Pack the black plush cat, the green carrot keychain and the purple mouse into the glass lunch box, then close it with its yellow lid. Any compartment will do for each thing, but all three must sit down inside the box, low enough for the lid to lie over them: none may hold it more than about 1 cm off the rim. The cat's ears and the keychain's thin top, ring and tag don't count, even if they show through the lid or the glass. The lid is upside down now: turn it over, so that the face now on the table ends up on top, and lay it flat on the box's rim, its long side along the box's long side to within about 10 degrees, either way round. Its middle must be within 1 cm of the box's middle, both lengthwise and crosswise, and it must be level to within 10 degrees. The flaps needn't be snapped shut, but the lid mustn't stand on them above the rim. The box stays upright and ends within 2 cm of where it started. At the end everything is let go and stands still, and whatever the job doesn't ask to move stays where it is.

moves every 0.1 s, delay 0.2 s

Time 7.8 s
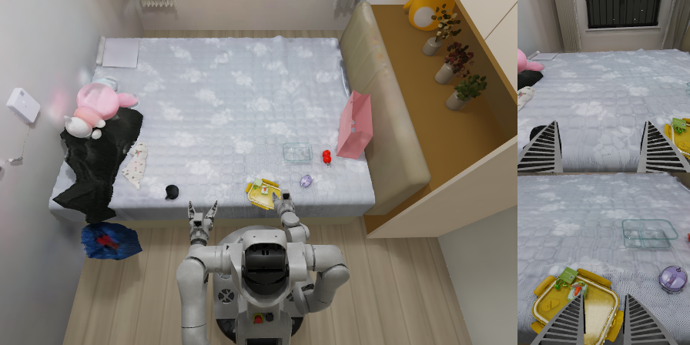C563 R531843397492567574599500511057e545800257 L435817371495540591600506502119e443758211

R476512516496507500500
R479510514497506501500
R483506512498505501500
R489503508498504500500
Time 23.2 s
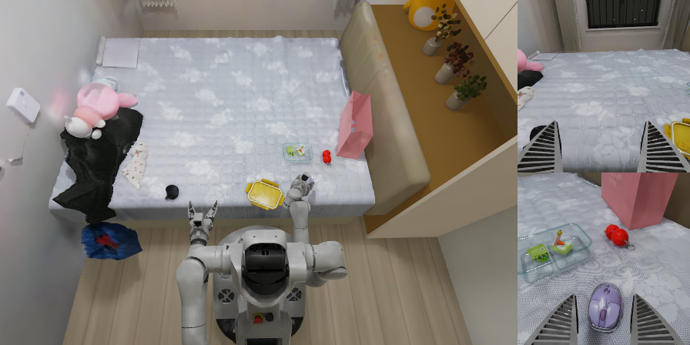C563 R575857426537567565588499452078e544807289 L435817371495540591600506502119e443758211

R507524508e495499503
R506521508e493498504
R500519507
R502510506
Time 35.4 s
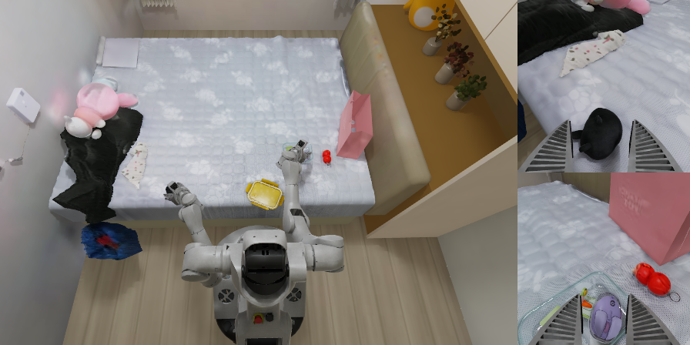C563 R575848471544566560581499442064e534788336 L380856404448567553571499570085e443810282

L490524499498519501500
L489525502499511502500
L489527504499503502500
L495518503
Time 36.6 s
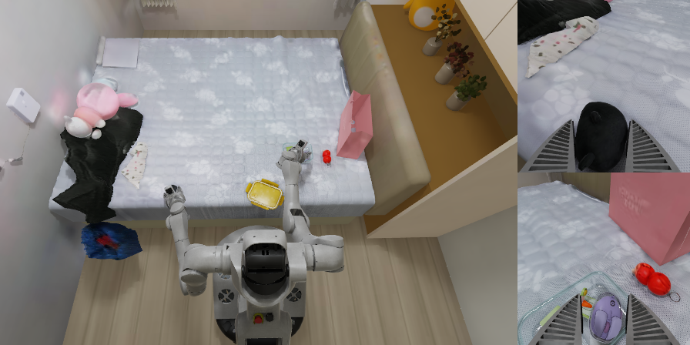C563 R575848471544566560581499442064e534788336 L376870407464567564587500549076e425805273

L499500499500500501495
L499500499500500501495
L499501499500500501495
L499500499500500501495
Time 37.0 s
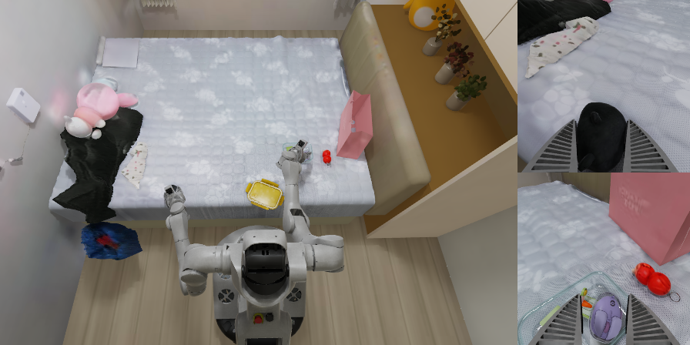C563 R575848471544566560581499442064e534788336 L376870408464567565587499549069e425805273

L499501499499500500495
L499501499499500500495
L499500499500500500495
L499501498500500501495
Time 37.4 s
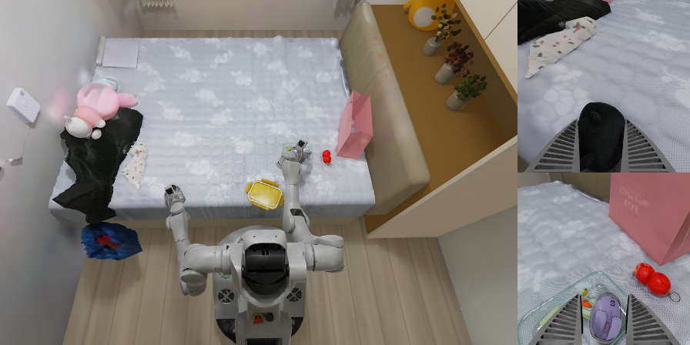C563 R575848471544566560581499442064e534788336 L376870408464567565587499549061e425805273

L500501499500500501495
L500501499500500500495
L499500498499500500495
L499500498499500500495
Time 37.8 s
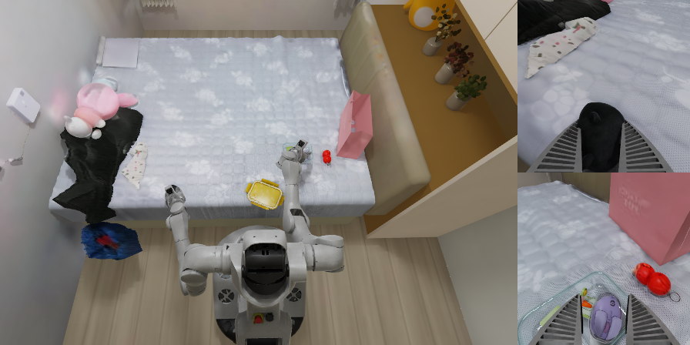C563 R575848471544566560581499442064e534788336 L376870408464567565587499549054e425805273

L500500499500500500495
L499499500500500501495
L499499500500500501495
L500499500500500500508
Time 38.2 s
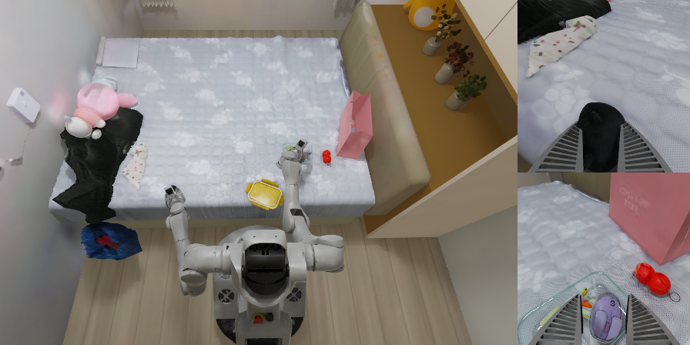C563 R575848471544566560581499442064e534788336 L376870407464568564587500549050e425805273

L500489500
L499479500
L500466501
L501458501
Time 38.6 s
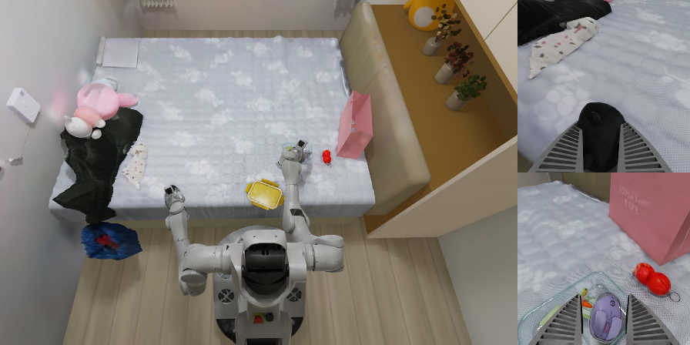C563 R575848471544566560581499442064e534788336 L375868407464568564587500550050e425805273

L502462502
L502469502
L502483501e496499503
L502494501e495498499
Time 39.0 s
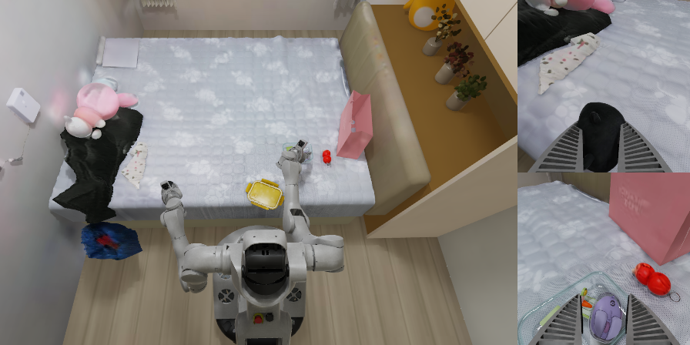C563 R575848471544566560581499442064e534788336 L375853407464568564587500550050e425805276

hold
hold
hold
L515502505
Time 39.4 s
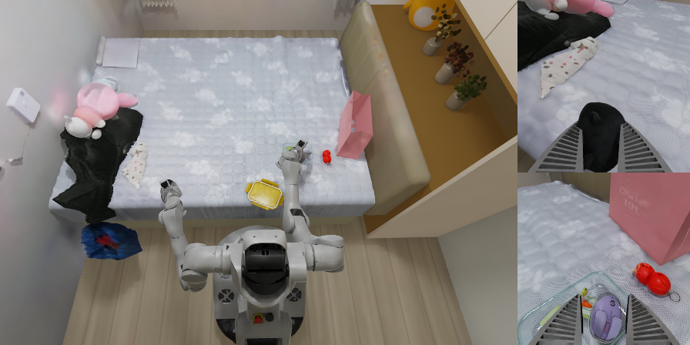C563 R575848471544566560581499442064e534788336 L376850407464568564587500550050e424805277

L528503509500501501500
L522500508
L520498508501501500500
L527499511e503502505
L532500512501501500500e504502507
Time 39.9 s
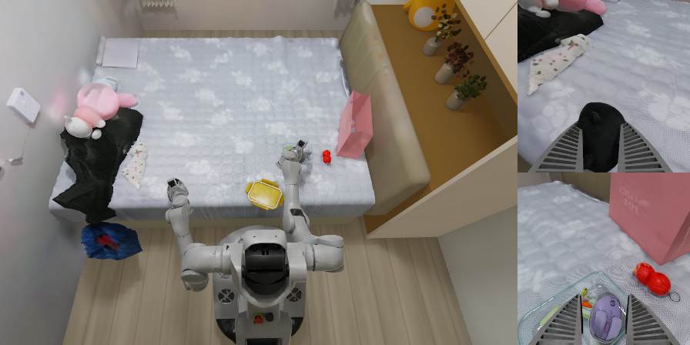C563 R575848471544566560581499442064e534788336 L385852410465568564588500548050e427806278

L517500507
L518501507
L527502510500501501500
L533502512e508503510
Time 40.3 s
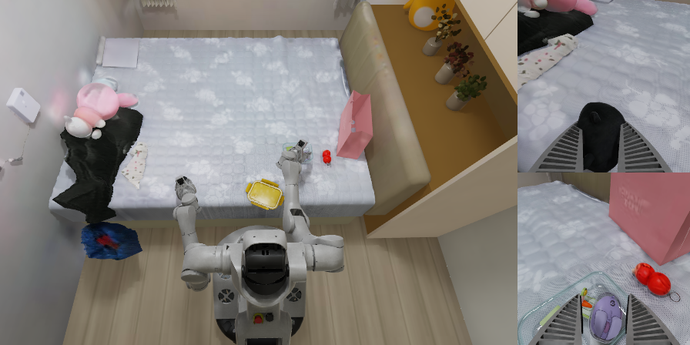C563 R575848471544566560581499442064e534788336 L395852414466567565589500547050e429807280

L516501507
L518501508500501499500
L527501510
L534502512500502500500
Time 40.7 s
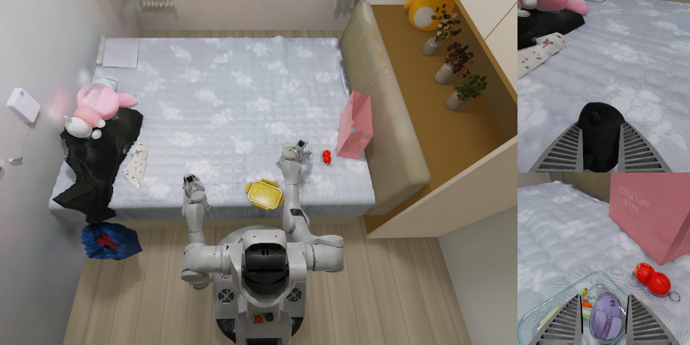C563 R575848471544567560581499442064e534788336 L406854418466567566589500545050e432808283

L518500508
L517500508
L526501510501501501500
L534502513
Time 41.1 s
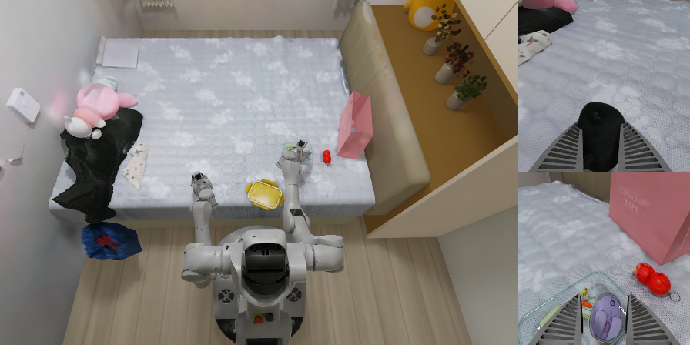C563 R575848471544567560581499442064e534788336 L417855422468568566590500543050e436809287

L516501507e518502507
L518500508500500500500e520502508
L529502510499502499500
L535503512
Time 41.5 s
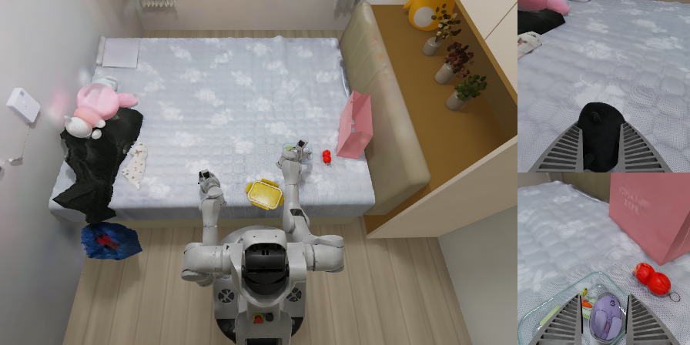C563 R575848471544567560581499442064e534788336 L427855426469567567591500542050e441810290

L518501507
L519500508501501500500
L526500511
L533501512500501500500e523499512
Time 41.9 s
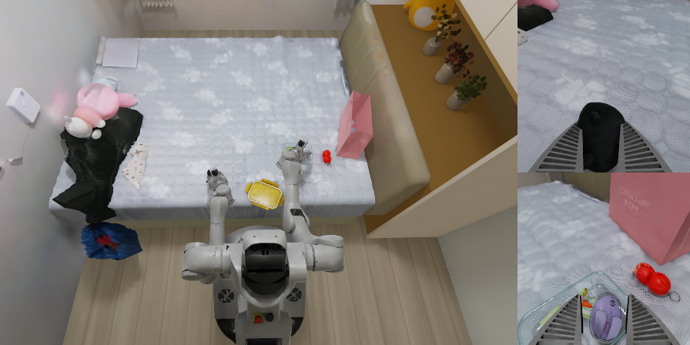C563 R575848471544567560581499442064e534788336 L437857429471568567592500540050e446810294

L518500508e518499507
L523500509
L529501511501501501500
L535501513501502500500
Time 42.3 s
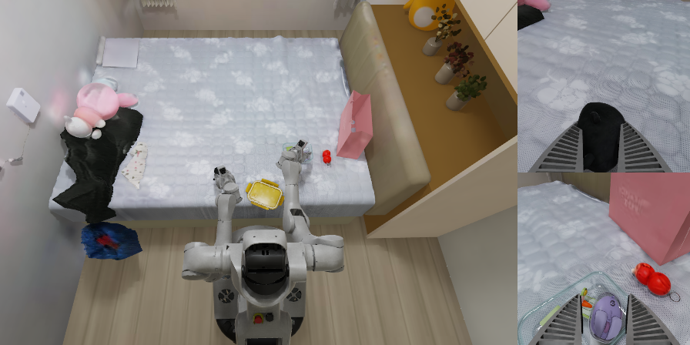C563 R575848471544567560581499442064e534788336 L448858433472568568592500538050e452809298

L517500508
L518499509
L527500511500501501500
L535501513
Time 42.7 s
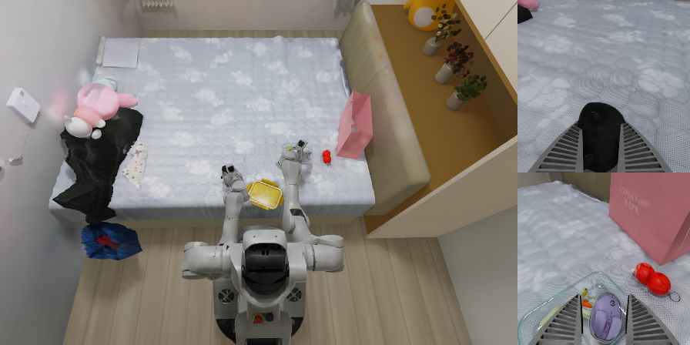C563 R575848471544567560581499442064e534788336 L459859437473568569593500536050e456808302

L528509512501501500500
L526517511501502500500
L514521507
L505520505
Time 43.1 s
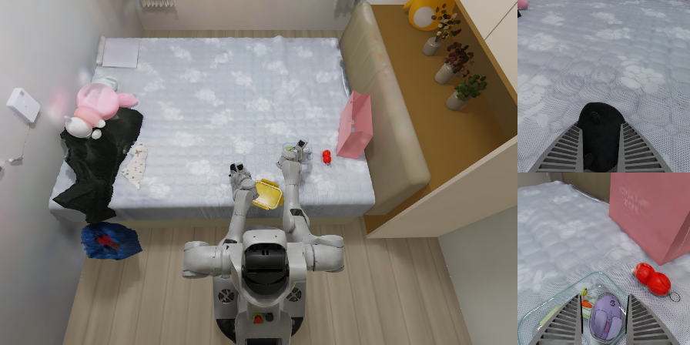C563 R575848471544567560581499442064e534788336 L471862441475568569594500534050e461807307

L500512503
L499505502
L499499502501500501536
L499498502500500501536
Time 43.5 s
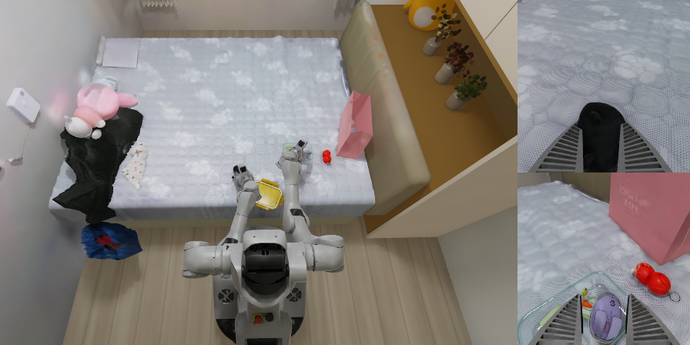C563 R575848471544567560581499442064e534788336 L474870442476568569594499534050e461807308

L498498502500500501521
L498499501500500500505
hold
hold
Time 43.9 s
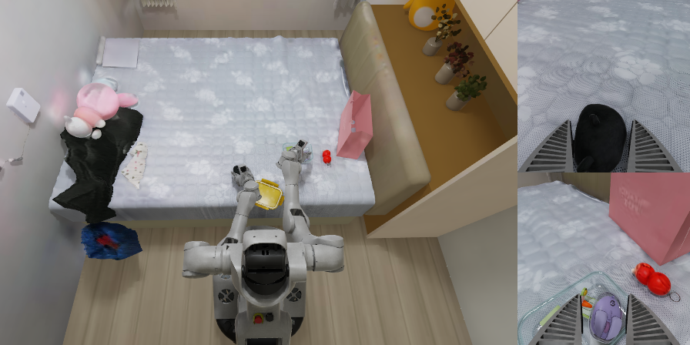C563 R575848471544567560581499442064e534788336 L474870443475567570594500534085e461806309

hold
L500490500
L500481500
L500470500
L500463500
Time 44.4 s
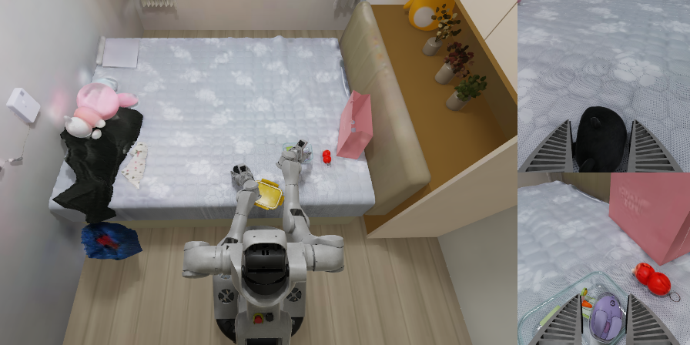C563 R575848471544567560581499442064e534788336 L473868443475567570594500534085e461806309

L501467500
L502472501
L502485501
L502494501
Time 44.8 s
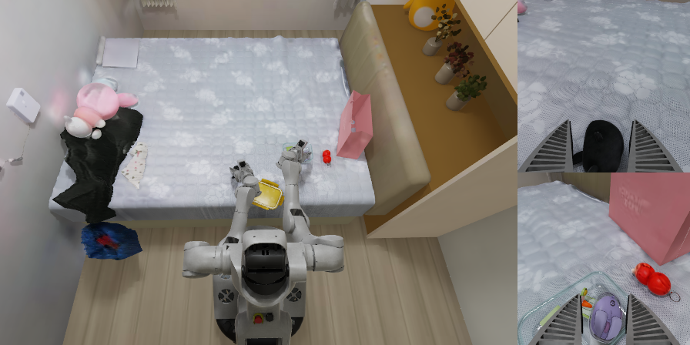C563 R575848471544567560581499442064e534788336 L473855442475568569594500534085e463806309

hold
hold
R487501497500496500520 L494494488501502500500
R474501493500492500520 L487488476502504501500
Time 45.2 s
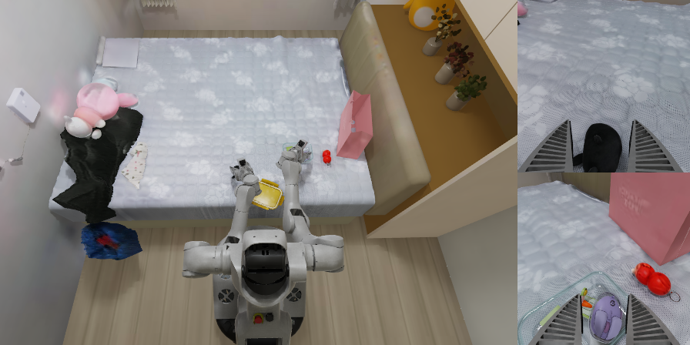C563 R575848471544567560581499442064e534788335 L473852442475567570594500534085e463806309

R476503492499493500510 L488493477502503501500
R476505491499492500500 L488494476502503501500
R470503492500490501500 L487491472502505501500
R469504489500489501500 L484490468502505501500
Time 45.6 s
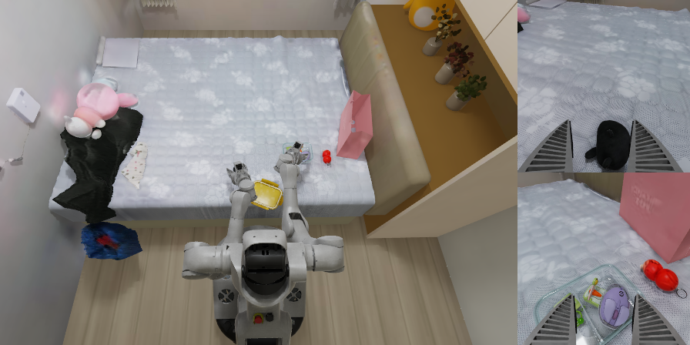C563 R569848469540566563585498448083e533790331 L470848436477565572595500531085e460808302

R480504492500493500500 L489495477501503500500e490503473
R480505492499493500500 L488495477501504500500
R472502491499491500500 L484491472502504501500
R469503490500489500500 L482490468502504502500
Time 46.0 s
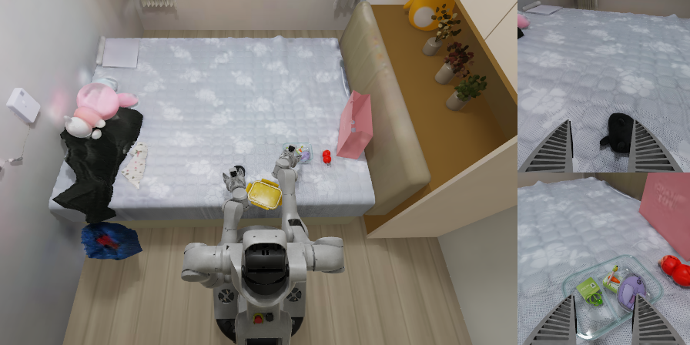C563 R556849466530567568592499461083e533795324 L465843426482563576597498525085e454810289

R480503493500493500500e509510489 L489495477501503501500
R481504492499493499500 L489494477501504501500
R476502491500491499500 L487491472502505501500
R470503490500489500500 L484490468502505501500
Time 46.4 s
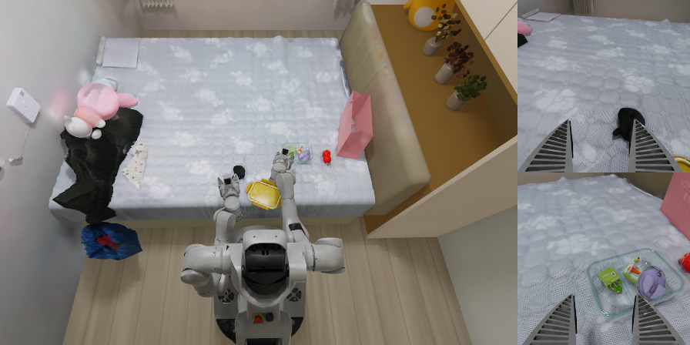C563 R545849463521567571596500471083e535797320 L459840417484560578598499521085e447810279

R481503492500493500500 L490494478501503500500
R481503493500493500500 L490492478502503500500
R472503491500491500500 L487489474503504500500
R469503490499489500500 L485488469503505501500
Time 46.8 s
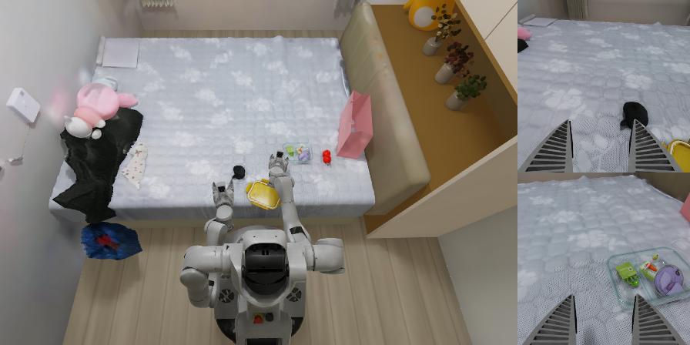C563 R534850459512566574599499485083e537800316 L454835406489558581599499514085e438806264

R479503493499493500500e511505497 L491493478501504501500
R480502493500493499500 L492494477501504501500
R476500494501491499500 L488490473502504500500
R470501492500489500500 L486489468502505500500
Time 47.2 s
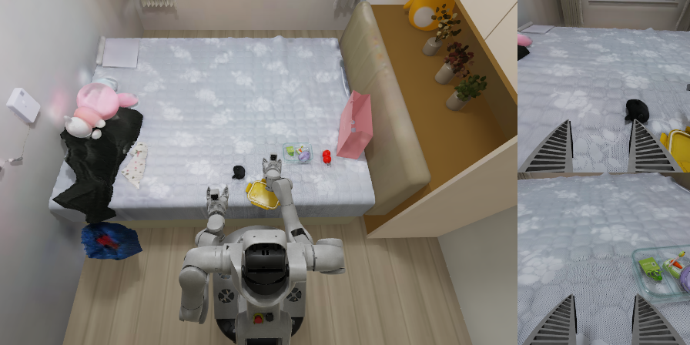C563 R522851455503567574600499497083e540802314 L448831396493555583600500509085e429797250

R481502493500493500500 L492494477501504500500
R480502493500493500500 L495495479501503500500
R470502491500490500500 L492491478502503500500
R466502490500488499500 L490491475502504500500e486451467
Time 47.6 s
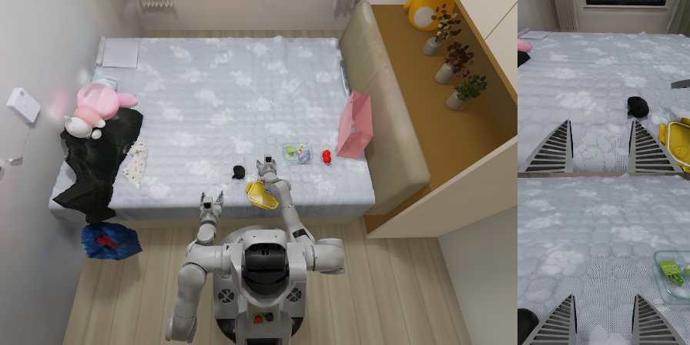C563 R512851452494567574600499509083e543804312 L443827386497552585600500504085e422784235

R467501491500489499500 L494497483e489467481
R468500492500489500500 L501502492
R467500491500489500500e513502506 L502501499
R469503492500489500500e514501507
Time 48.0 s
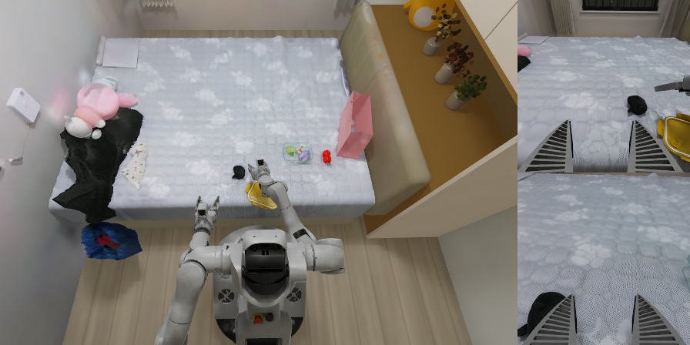C563 R497852447482567572597499525083e546804312 L440824379500550586600501500085e419770225

R476503496501490499500
R479502496501492499500
R483502497501494500500
R490501499501496500500 Le493497503
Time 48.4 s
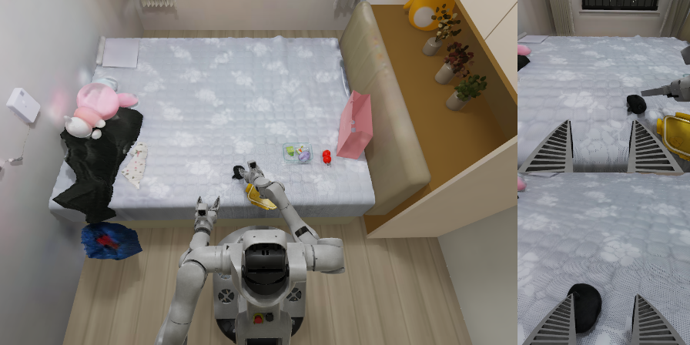C563 R484853442471567568592499540083e549805314 L441824379500550586600500500085e418770225

R493501500500497500500 Le492497503
R491502500500496500500
R491502500501496500500 L498501499
R494502500 L498501499
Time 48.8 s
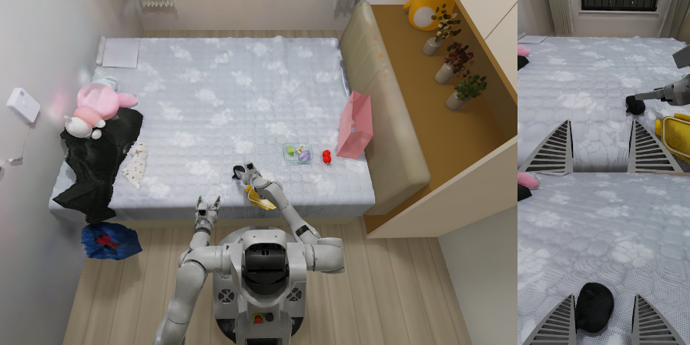C563 R479854440467567566589499546083e551805316 L441824379500550587600500499085e417769226

R496501501500498499500
R497501501e506499506
R497500501500498500500
R499501502 Le493497503
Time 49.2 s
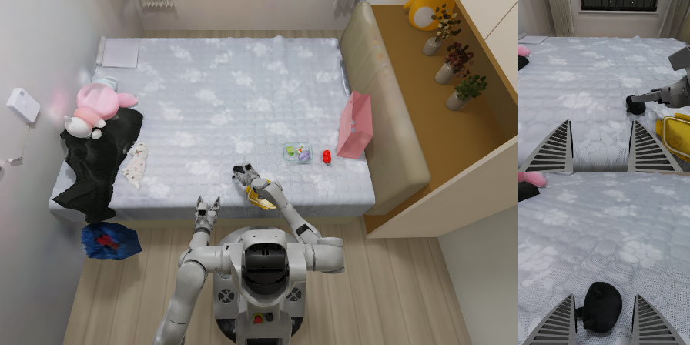C563 R475855439464567565587499549083e552805317 L441824379500550587600500499085e416769226

R497501501501499500500 Le492497503
R496500500
hold
R501500502
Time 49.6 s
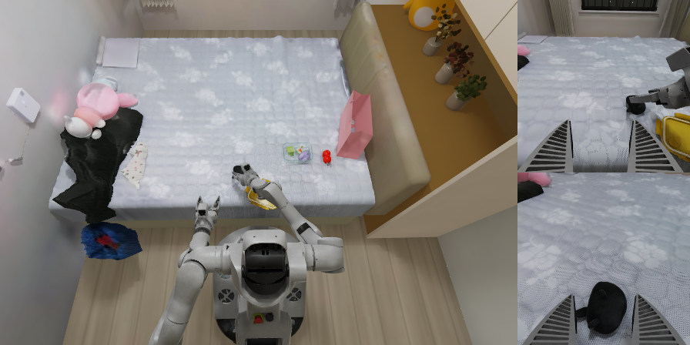C563 R474856438463567564586499551083e553804318 L441824379500550586600500500085e415768226

R501499502
R501499502
R501499502
R501499502
R501499502
R501499502
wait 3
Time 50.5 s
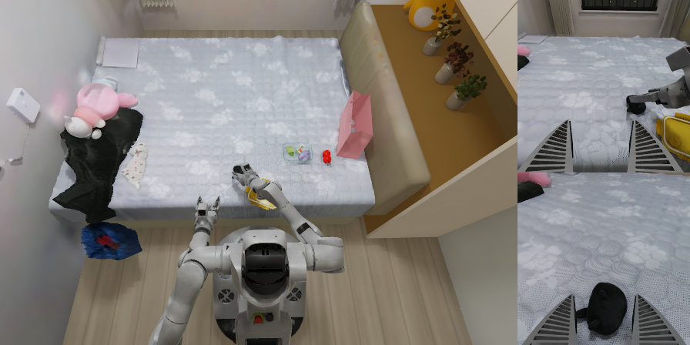C563 R474856439463567565586499551083e553804318 L441824379500550586600500500085e415768226

hold
R499508503
R498516506
R498522509
R498524510
R497521509
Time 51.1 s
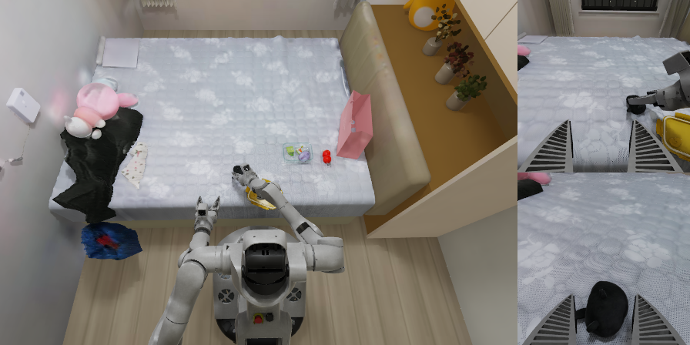C563 R473860440463567565586499551083e553804318 L441824379500550586600500500085e415768226

R496517507
R496510504
R497505502
R497501501500499500495
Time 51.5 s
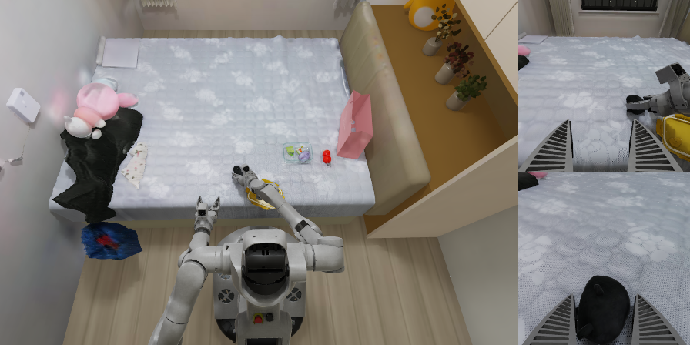C563 R472869443463567565586499551083e552803320 L441824379500550586600500500085e415768226

R498499500500499500495
R499499500500500500495
R500500500500500500495
R500500500500500500495
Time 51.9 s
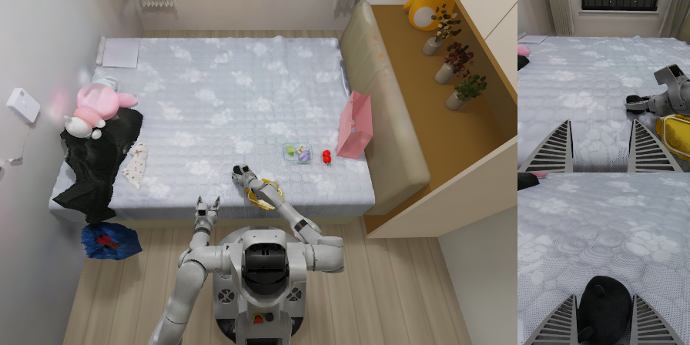C563 R472869444463567564586499551077e552803321 L441824379500550586600500500085e415768226

R500500500500500500495
R500500499500500500495
R500500499500500500495
R500500500500500500495
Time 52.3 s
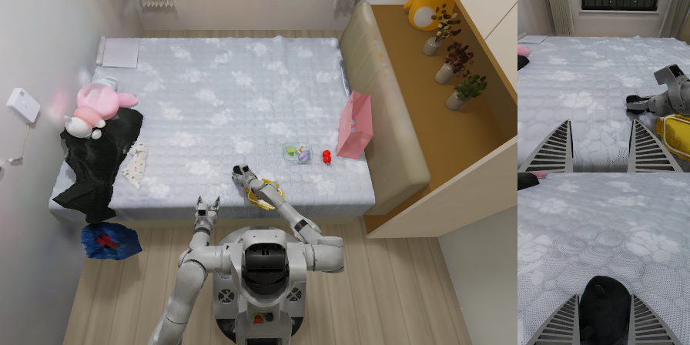C563 R472869444463567564586499551069e552803321 L441824379500550586600500500085e415768226

R500500499500500500495
R500500499500500500495
R500501499500500500495
R500501499499500500495
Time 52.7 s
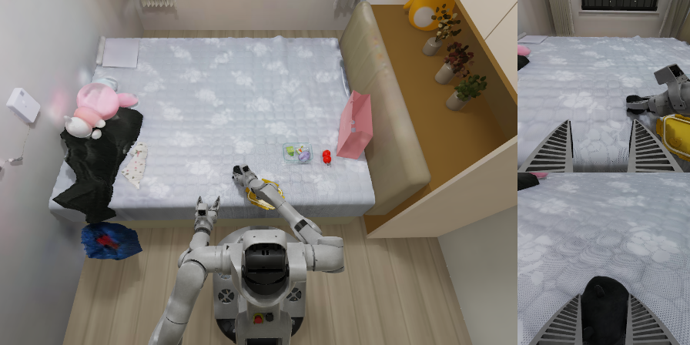C563 R472869444463567565586499551062e552803321 L441824379500550586600500500085e415768226

R500501499499500500495
R500501499500500500495
R499500499500500501495
R499500499500500501495
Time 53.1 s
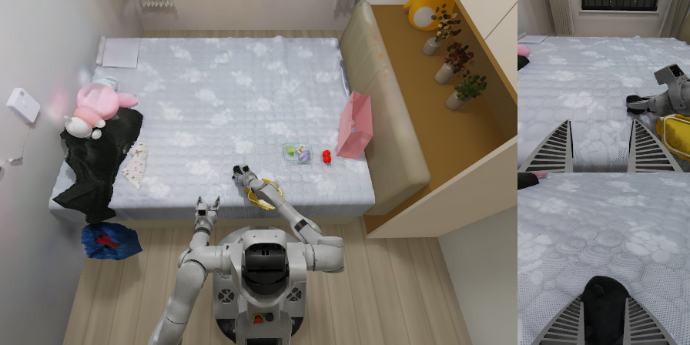C563 R472869444463567564586498551054e552803321 L441824379500550586600500500085e415768226

R500501499499500500495
R499501499499500500495
R499500499500500500495
R499489499500500500508
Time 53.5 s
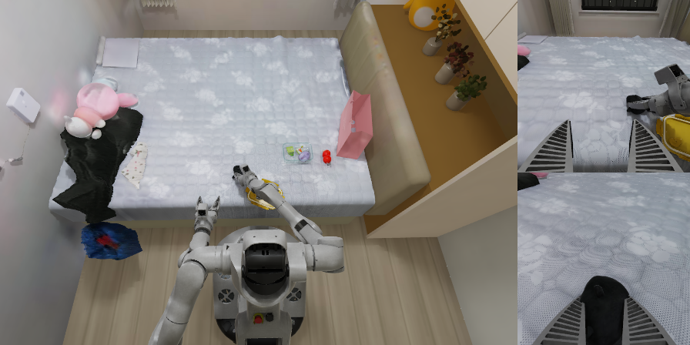C563 R472869444463567564586498551051e552803321 L441824379500550586600500500085e415768226

R499479499
R500467499
R499459499
R497462500
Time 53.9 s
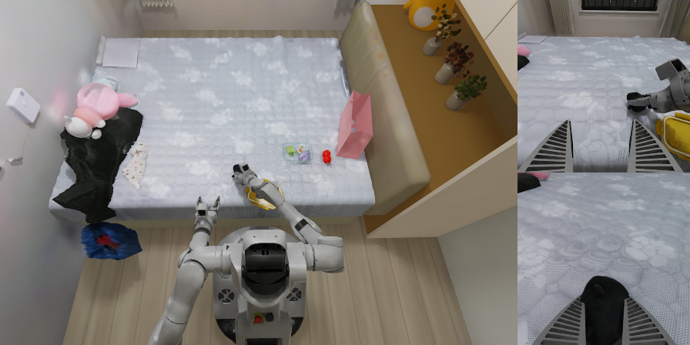C563 R472864444463567564586498552051e552803321 L441824379500550586600500500085e415768226

R497469500
R498483499
R498493499
R499498499
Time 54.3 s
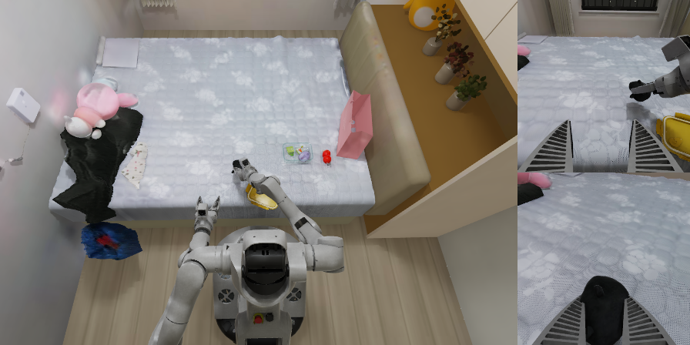C563 R472851444463567565586498552051e551802323 L441824379500550586600500500085e415768226

hold
hold
R513499505499502501500
R527500510499504501500
R525502509
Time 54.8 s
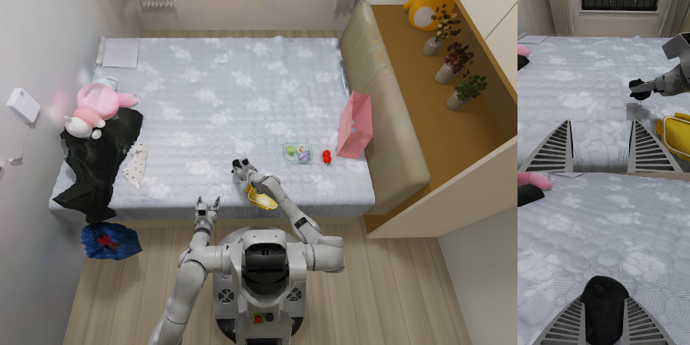C563 R473850444463567565586498551051e551802324 L441824379500550586600500500085e415768226

R525503507500502500500
R531502509500503500500
R536503511499504500500
R523503507
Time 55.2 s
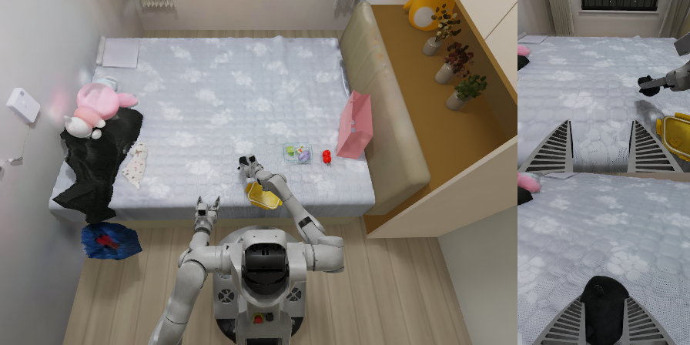C563 R483849449466566566588498547051e555802324 L441824379500550586600500500085e415768226

R523503507500502500500
R529502510500502501500
R535502512500503500500
R524502508
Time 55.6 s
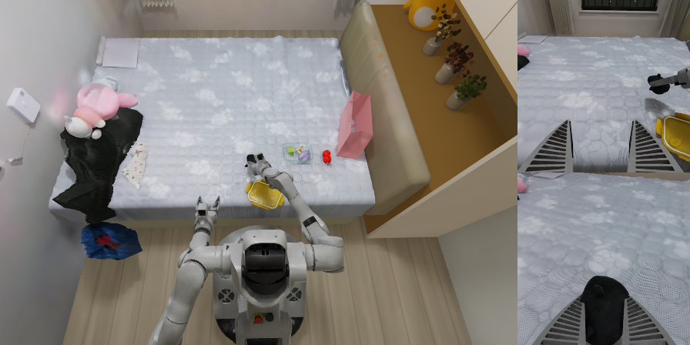C563 R494850454468567567590499544051e559802325 L441824379500550586600500500085e415768226

R523501508500503500500
R530500512500504501500
R535502513499504501500e520496506
R524502508e516497505
